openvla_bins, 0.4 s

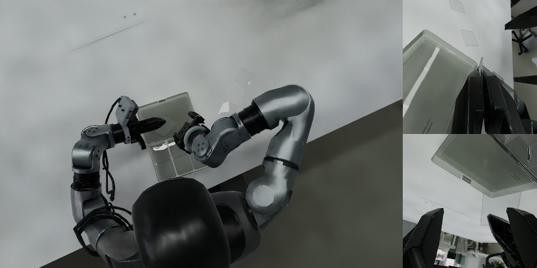R -48 -24 727, -38 -36 85, -56 82 10, 58. L -106 -32 746, 87 -26 42, 49 58 -65, 1. Camera 864, 1 -11 -99

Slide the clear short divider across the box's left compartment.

135 130 129 125 131 126 183 122 152 123 159 97 154 0
